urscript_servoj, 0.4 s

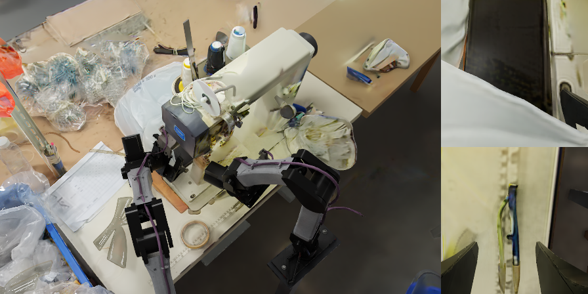R joints 19 92 49 -51 35 105, 250 -216 33, 14 -56 -82, -99 -13 -8, 50. L joints -23 145 116 -22 52 45, 497 -104 46, 6 -88 -48, -100 -6 -2, 86. Camera -175 246 1255, 42 -35 -84, -63 -77 0
servoj([0.3395, 1.6035, 0.8491, -0.8862, 0.6103, 1.8253]) # right
rq_move(107) # right
servoj([-0.3937, 2.5274, 2.0277, -0.3825, 0.9092, 0.7879]) # left
rq_move(2) # left

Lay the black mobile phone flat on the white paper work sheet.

servoj([0.3362, 1.6094, 0.8455, -0.8736, 0.6025, 1.8178]) # right
rq_move(109) # right
servoj([-0.3931, 2.5221, 2.0422, -0.3805, 0.9163, 0.8073]) # left
rq_move(0) # left
